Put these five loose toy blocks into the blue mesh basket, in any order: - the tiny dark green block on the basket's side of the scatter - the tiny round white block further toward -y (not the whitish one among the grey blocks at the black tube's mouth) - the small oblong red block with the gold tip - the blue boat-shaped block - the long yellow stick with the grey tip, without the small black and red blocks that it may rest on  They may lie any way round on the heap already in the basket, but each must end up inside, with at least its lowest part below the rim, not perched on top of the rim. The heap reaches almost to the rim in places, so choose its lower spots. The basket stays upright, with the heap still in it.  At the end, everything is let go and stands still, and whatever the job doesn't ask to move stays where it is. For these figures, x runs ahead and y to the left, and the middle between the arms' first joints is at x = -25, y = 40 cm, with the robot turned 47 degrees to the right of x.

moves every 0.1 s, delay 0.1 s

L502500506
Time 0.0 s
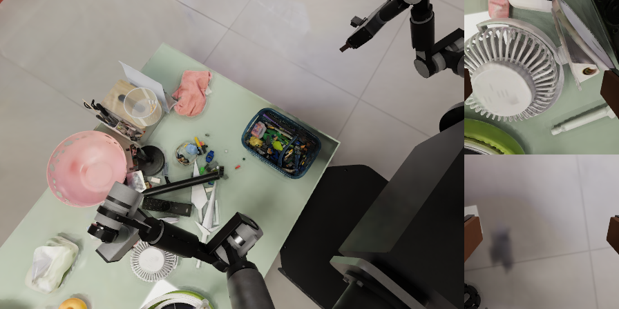C574 R602749424478596517567502574074e667745400 L433748257500600501566499575074e495728246

L505500513
L510500528500503500500
L515499540500505500500e504500503
L519499550500506500500e503499504
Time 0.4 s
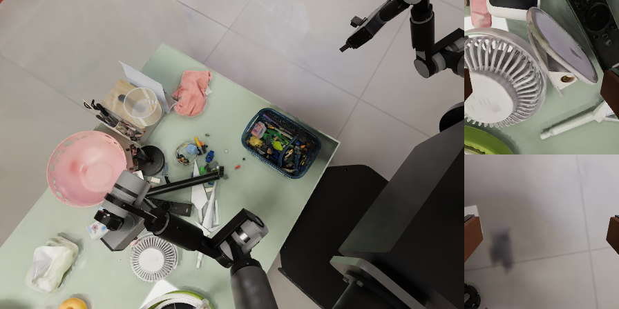C574 R602749424478596517567502574074e667745400 L437747269500600501569499573074e498727249

L520501555499508500500
L523501559500509500500
L523501560500509500500e504489513
L523503559500509500500e496489509
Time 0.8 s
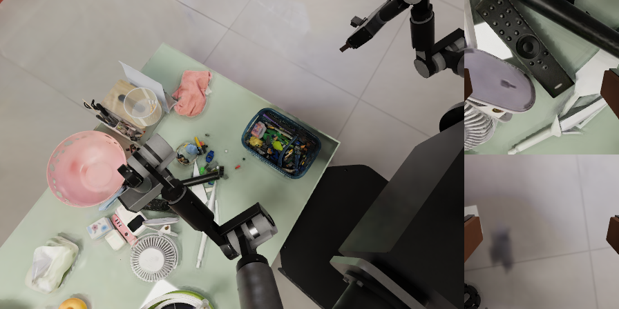C574 R602749424478596517567502574074e667745400 L447748294500600501577499563074e501723254

L521504557499510500500
L522504558499510500500
L522504558500510500500e484480511
L521505557500509500500e481475512
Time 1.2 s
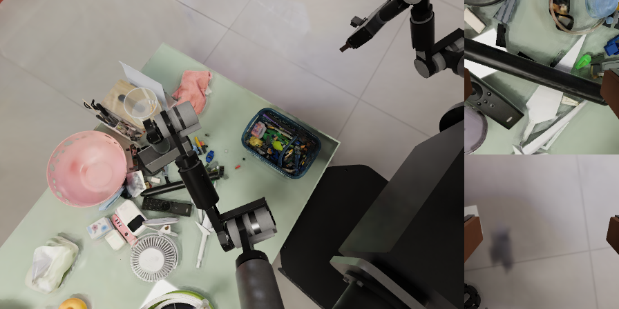C574 R602749424478596517567502574074e667745400 L457750320500600501586499551074e498715260

L520505557499508500500
L518505551500506500500
L516504544500504500500
L510503529
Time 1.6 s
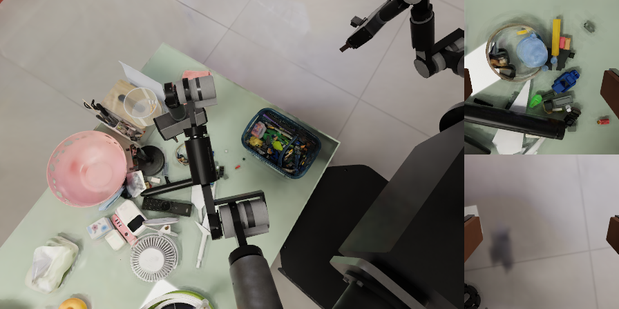C574 R602749424478596517567502574074e667745400 L465753343501600500591499542074e492703265

L504500516499501501500
L502500508
hold
hold
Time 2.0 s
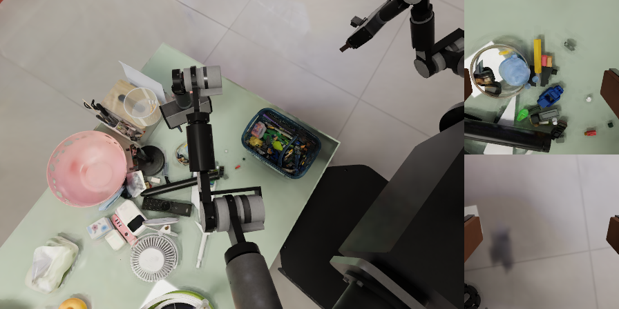C574 R602749424478596517567502574074e667745400 L466753347500600499591500541074e489696268

hold
L500507499501500500460
L500514499502500500460
L500523498502500501470
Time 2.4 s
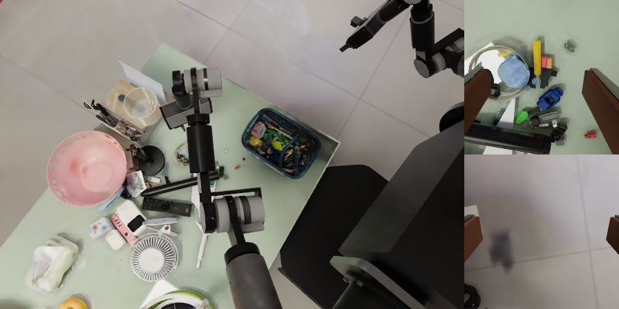C574 R602749424478596517567502574074e667745400 L466756347500600501591500541039e489699266

L500528498503499502484e489519485
L500531498504499502493e486521481
L498531496503499502500
L500531497503499501500
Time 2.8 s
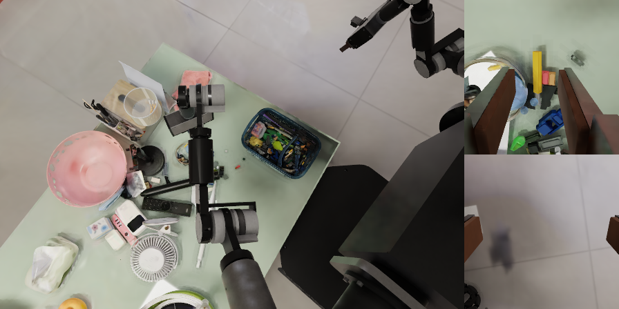C574 R602749424478596517567502574074e667745400 L466768346497600507591500543024e486707260

L501531497504499501500
L501529497503499501500e493514486
L500527497e490507489
L498520497
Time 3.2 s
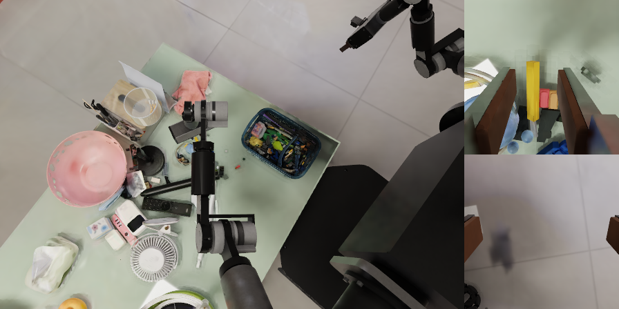C574 R602749424478596517567502574074e667745400 L466780346495599511590499543023e485714255

L500515499
L500509500
L500504499e491497497
L500502500e491497497
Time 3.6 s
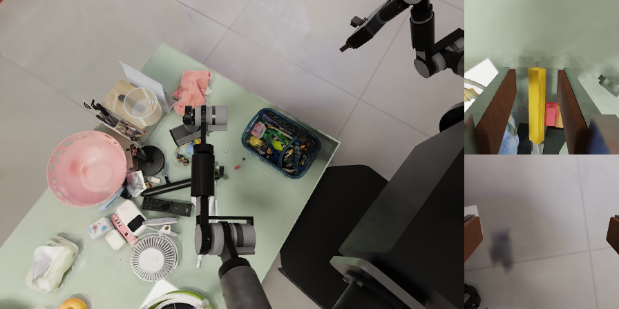C574 R602749424478596517567502574074e667745400 L467785345496599511590499543023e485714255

hold
hold
hold
L500500500500500501477
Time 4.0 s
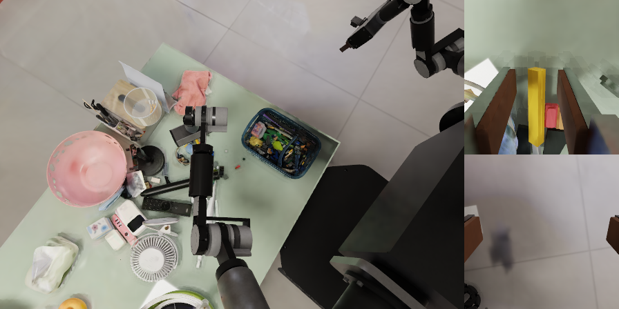C574 R602749424478596517567502574074e667745400 L466785345495599511590499544023e483714254

L500500500500500501477
L501500500500500500493
L500500500500500500493
L500500500500500500493
L499497503
L497495506
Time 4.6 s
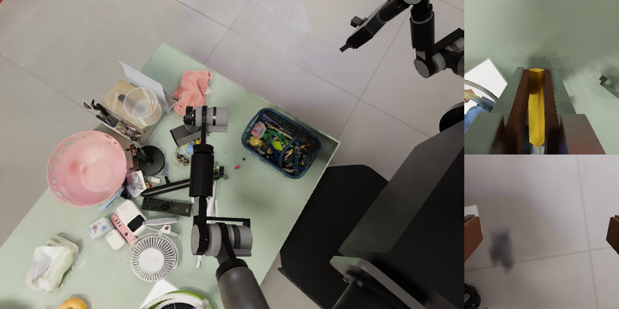C574 R602749424478596517567502574074e667745400 L466785346495599510590500544008e483712255

L495491511
L493488514e494476513
L495479510e490479508
L496472504
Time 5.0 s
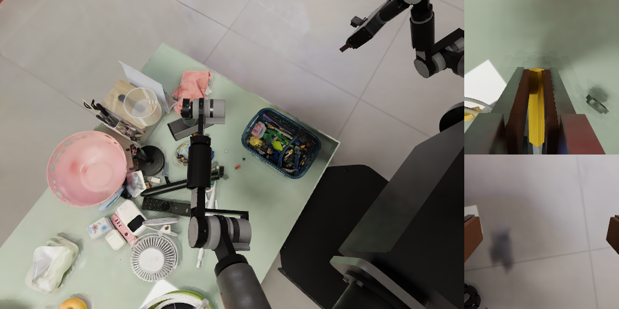C574 R602749424478596517567502574074e667745400 L464779350495599510590500543008e482706259

L499479502
L499486501
L499493501
hold
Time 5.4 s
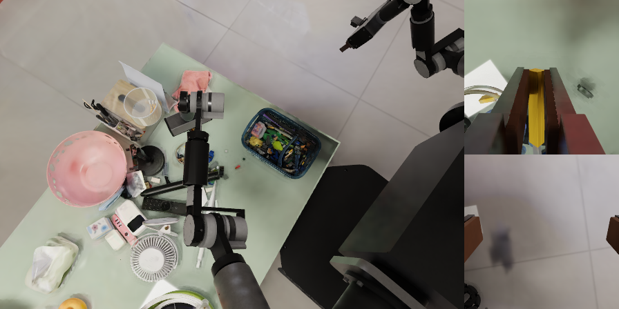C574 R602749424478596517567502574074e667745400 L464773351495599510590500543008e480703260

hold
hold
L506496499500499500493
L511492497500498500493
L524484494501495499493
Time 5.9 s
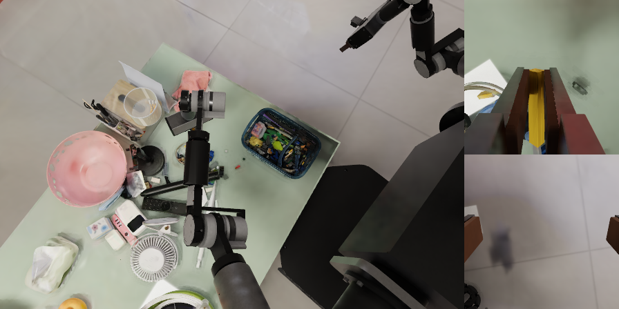C574 R602749424478596517567502574074e667745400 L466771350495599510589500545008e481704259

L535476492501491498493
L544470491501487497493e506511497
L550465491502484497493e510509500
L553468489502483497493
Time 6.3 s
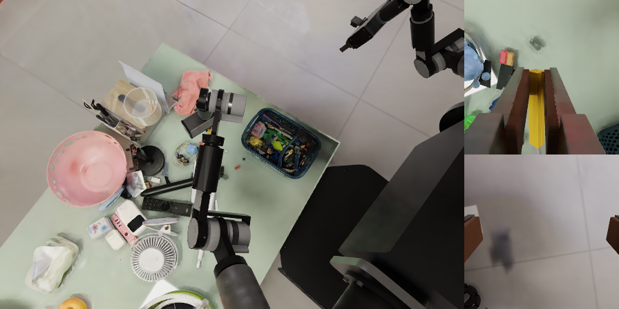C574 R602749424478596517567502574074e667745400 L484758346496599511578496562008e485710258

L556473489502482496493
L559484488501484496493
L561493487501486497493
L548509491501491498493
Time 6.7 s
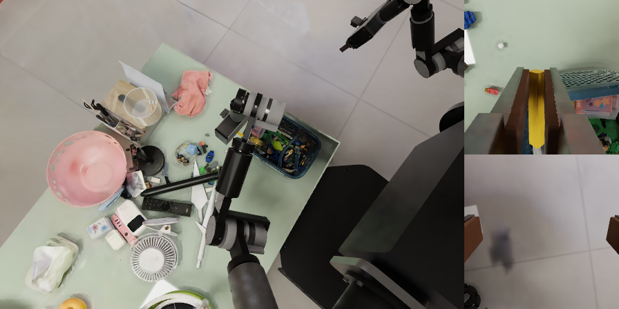C574 R602749424478596517567502574074e667745400 L509750340498599512560491580008e494716259

L535522495501496499493e512515493
L519528497e502511491
L505530499
L501521500
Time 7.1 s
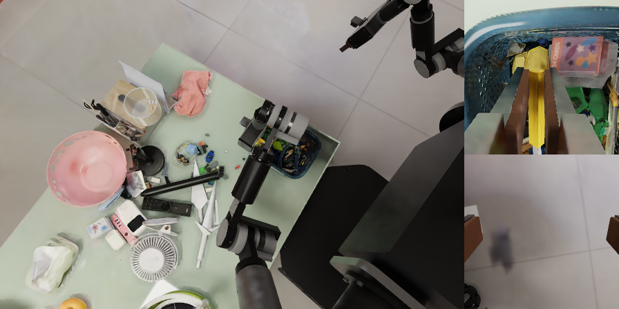C574 R602749424478596517567502574074e667745400 L518760339498599513557490582008e500722257

L501513500
L500506500500500500514
L500501499500500500510
hold
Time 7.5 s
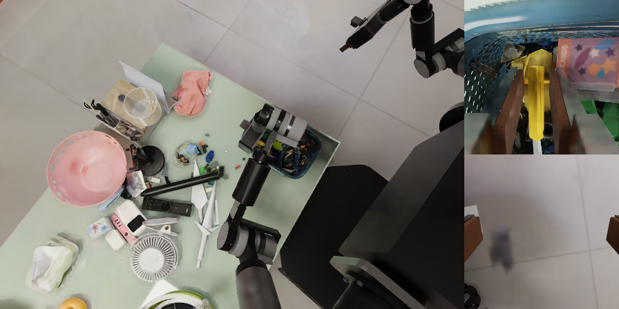C574 R602749424478596517567502574074e667745400 L518763339498599513557490582019e500723255

hold
hold
hold
hold
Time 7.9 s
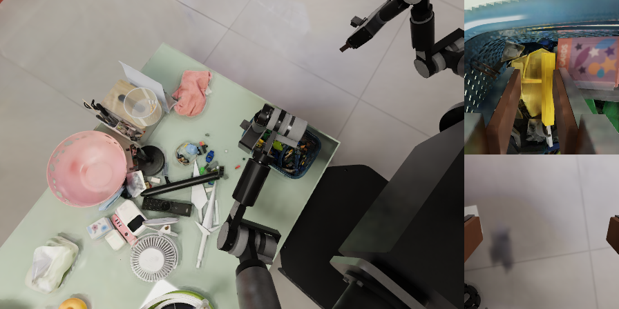C574 R602749424478596517567502574074e667745400 L518763339498599513557490582018e500723256

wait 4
L499494500
L499488500
L496474496
L493463491
L486468480500487496500
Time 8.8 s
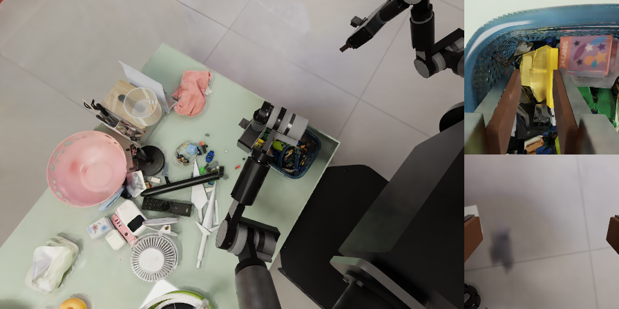C574 R602749424478596517567502574074e667745400 L516753337498599513557491582018e499723256

L479476469499474492500
L480488469499471490500
L483497473499470490500e492514482
L488506480499469491500e492514482
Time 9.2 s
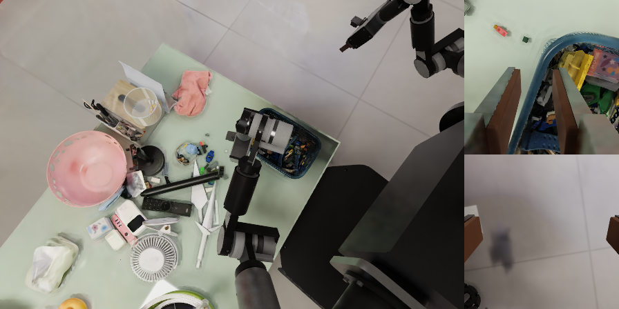C574 R602749424478596517567502574074e667745400 L508747324507599512516487598018e499727252

L491512486499470491500
L496518491498470490500
L498521495498470490500e507516484
L501527500499470491500e504516482
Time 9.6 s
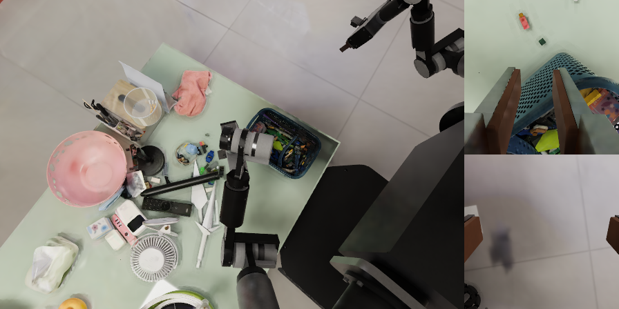C574 R602749424478596517567502574074e667745400 L506754320515598515468490594018e502734245

L502533503499470491500
L505538504498473491500
L506540505498475492500
L504529504499484495500e497510484
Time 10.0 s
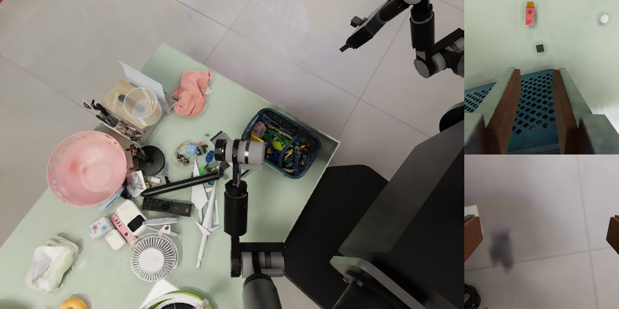C574 R602749424478596517567502574074e667745400 L507769323519596521431498572018e506740238

L503518502499492497500e483504486
L499509500500497500500
L500502499
hold
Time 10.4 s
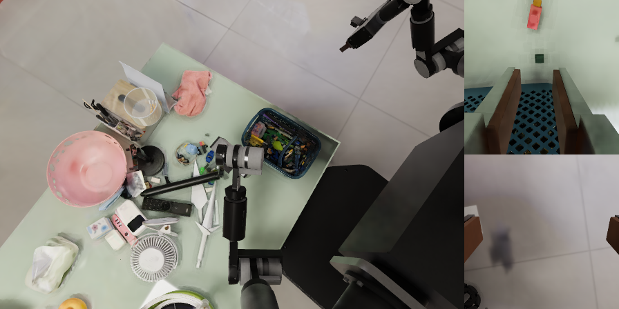C574 R602749424478596517567502574074e667745400 L508774323520596522426500567018e505742234

hold
hold
L501507502499499500500
L503513504499498500500
L505518506499497501500
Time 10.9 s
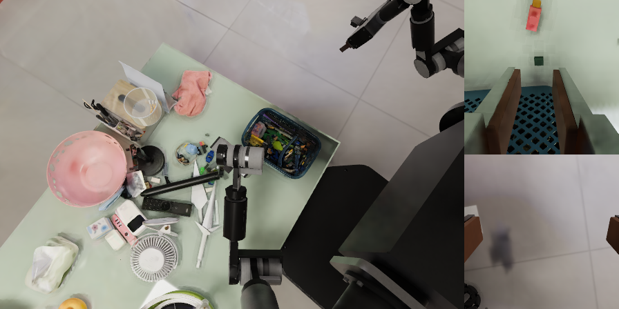C574 R602749424478596517567502574074e667745400 L508776324519596522425500566018e505742234

L506522506499497501500e496501497
L505518505e492500496
L502514504
L502508503
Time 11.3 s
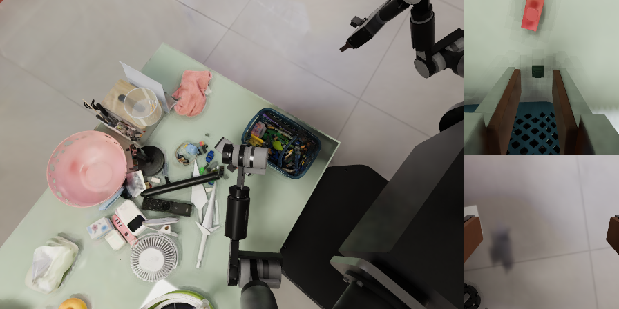C574 R602749424478596517567502574074e667745400 L510784327518596522423500564018e505743233

L501504501
hold
Le494499499
Le494499499
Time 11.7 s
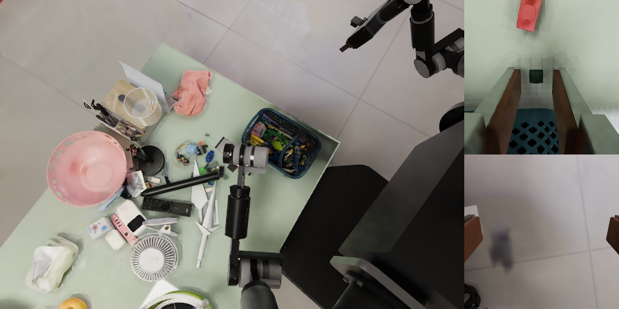C574 R602749424478596517567502574074e667745400 L511785327518596521423500564018e504743233

hold
hold
hold
hold
L500500500500500500482
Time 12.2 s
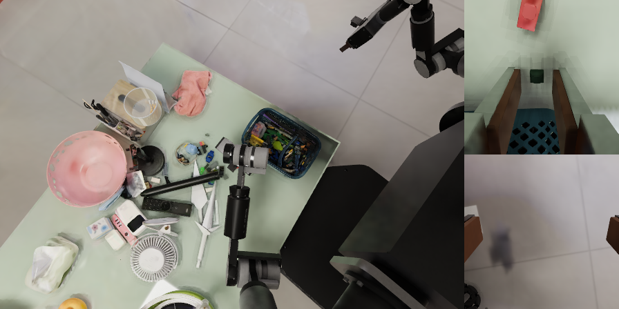C574 R602749424478596517567502574074e667745400 L511785327518596521423500564018e504743233

L500500500500500500482
L500500500500500500495
L500500500500500500495
L500500500500499500495
L499495498
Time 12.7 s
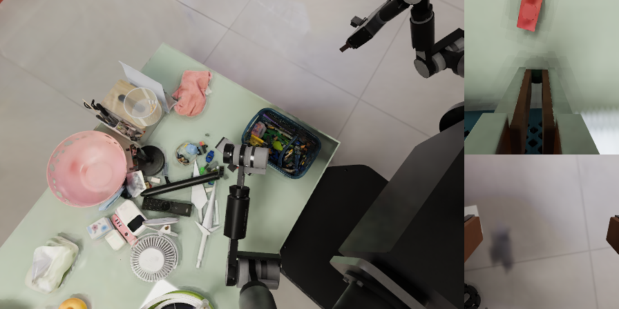C574 R602749424478596517567502574074e667745400 L511785327518596521423500564006e503743233

L498490496
L495481493
L493473491
L494478493
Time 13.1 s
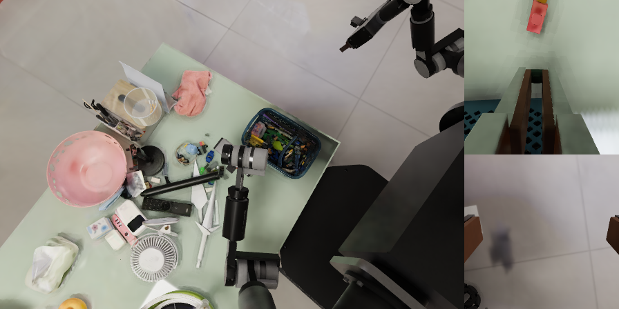C574 R602749424478596517567502574074e667745400 L509777324518596521423500564006e502742233

L496486496
L498494498
hold
hold
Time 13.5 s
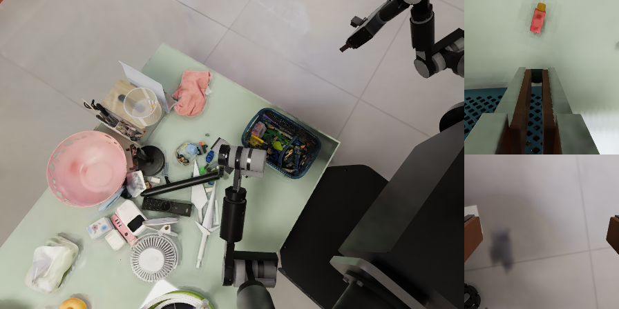C574 R602749424478596517567502574074e667745400 L508774323518596521423500564006e501741233

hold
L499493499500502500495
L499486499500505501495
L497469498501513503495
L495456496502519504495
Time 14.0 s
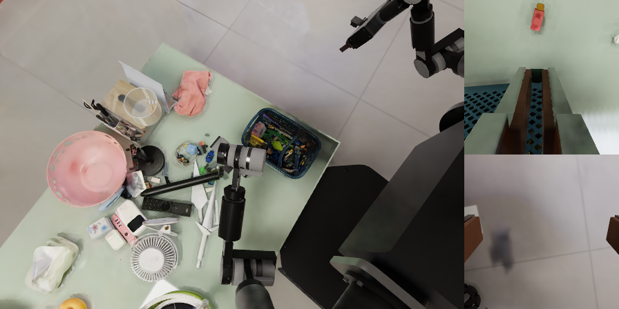C574 R602749424478596517567502574074e667745400 L508767322518596520430499571006e497738236

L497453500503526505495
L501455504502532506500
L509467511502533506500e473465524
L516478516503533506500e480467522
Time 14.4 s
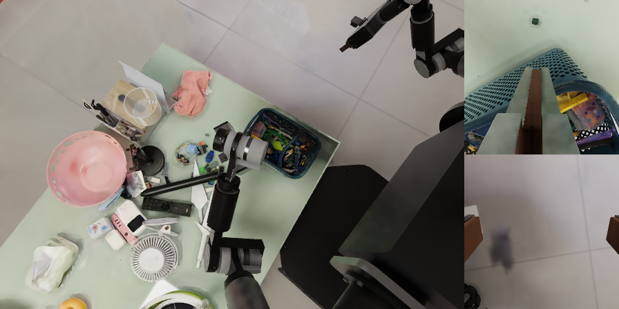C574 R602749424478596517567502574074e667745400 L509749323519597515469492595000e489728244

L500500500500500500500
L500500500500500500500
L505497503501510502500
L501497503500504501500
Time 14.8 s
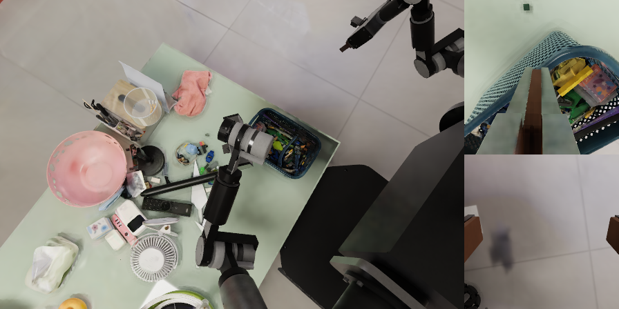C574 R602749424478596517567502574074e667745400 L511747325518597514481490598000e485723247

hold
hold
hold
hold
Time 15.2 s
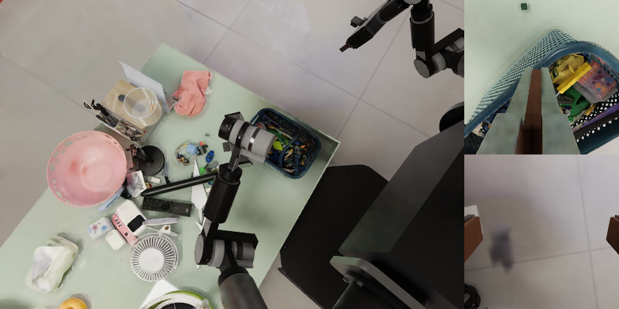C574 R602749424478596517567502574074e667745400 L511748325518598513482490598000e486723248

L496500496497490500521
L492501492495480501521
L492505491493475501509
L492509491491472501500
L495525493495484500500e503510491
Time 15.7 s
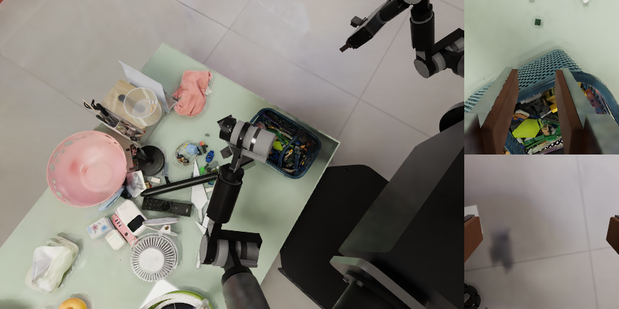C574 R602749424478596517567502574074e667745400 L507749321512599508447500585021e488725247

L497539496499497500500e497516481
L497548496
L499552498
L500539498
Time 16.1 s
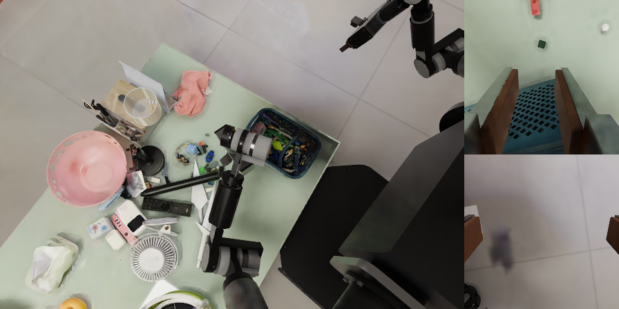C574 R602749424478596517567502574074e667745400 L506769321512599508445500583021e489731241

L500523498
L500510499
L500503499
hold
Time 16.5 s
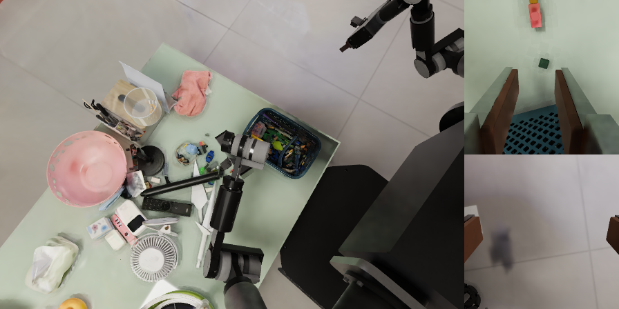C574 R602749424478596517567502574074e667745400 L506774320512599507445501583021e490734238

hold
L501506501
L502513503
L503519504500501500500
L504522504
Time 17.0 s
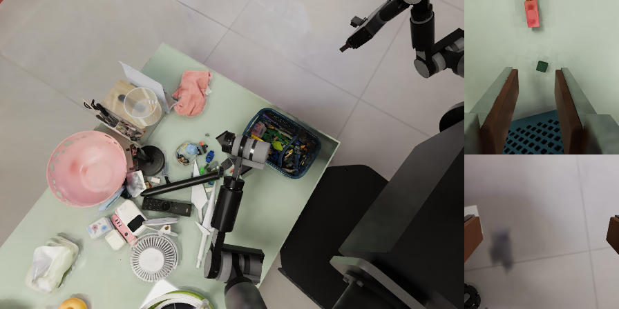C574 R602749424478596517567502574074e667745400 L507779322512599508445500584021e491734238

L503518503
L502513503
L501508502
L501504501e507503500
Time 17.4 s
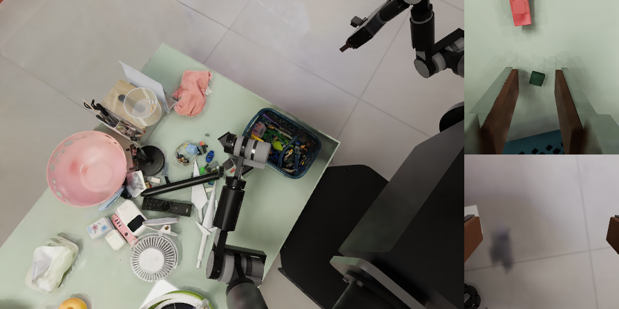C574 R602749424478596517567502574074e667745400 L508785323512599507445500584021e492735237

Le506503500
hold
hold
hold
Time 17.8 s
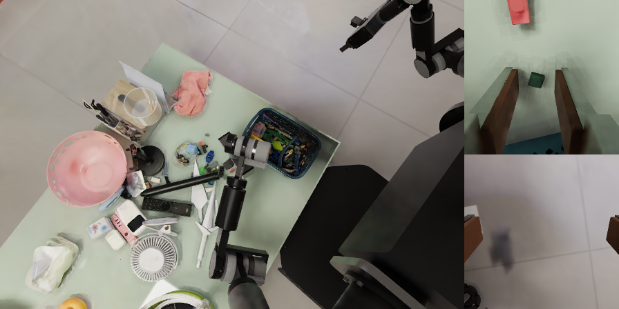C574 R602749424478596517567502574074e667745400 L508786323512599507446500584021e493736237

L500500500500501500479
L500500500500501500479
L500500500500500500494
L500500500500500500494
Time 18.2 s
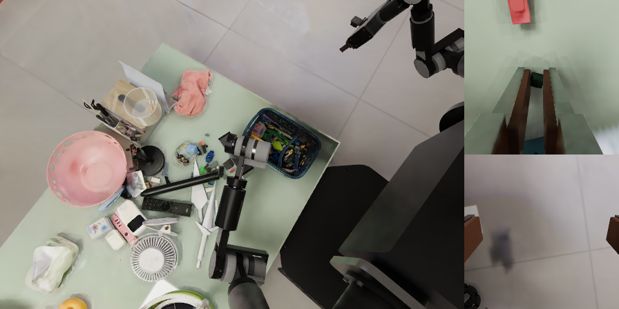C574 R602749424478596517567502574074e667745400 L508786323512599507446500584007e493736237

L500500500500500500494
L499495498
L498490497
L497481496
L496473494
L496479496
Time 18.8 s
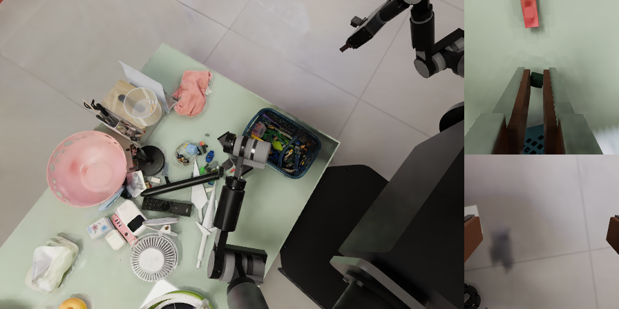C574 R602749424478596517567502574074e667745400 L507778321512599507446501584007e492735238

L497486498
L499493499
hold
hold
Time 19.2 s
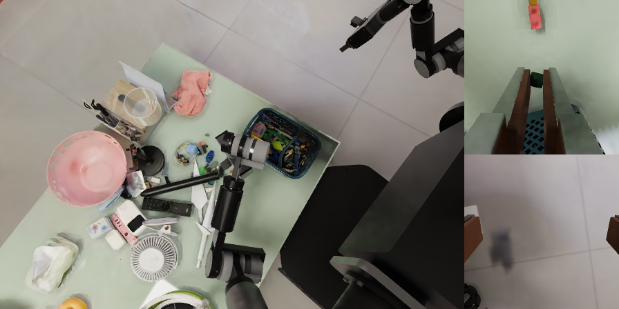C574 R602749424478596517567502574074e667745400 L506775320512599507446500584007e491734238

hold
L500494500500501500505
L500488500501503500500
L500474500501508500500
L500462500501513501500
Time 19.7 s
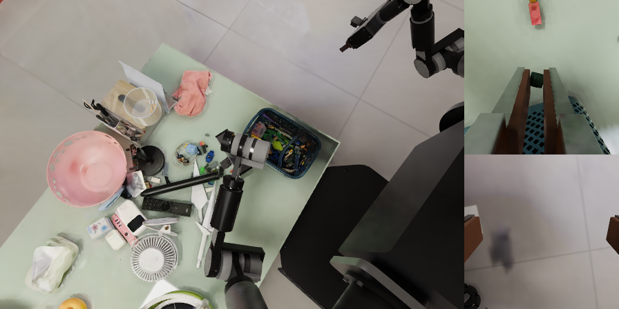C574 R602749424478596517567502574074e667745400 L506769320513599507451500587007e489731241

L502453505503521502500
L505448507504527502500
L515460515505529503500
L523475523505530503500
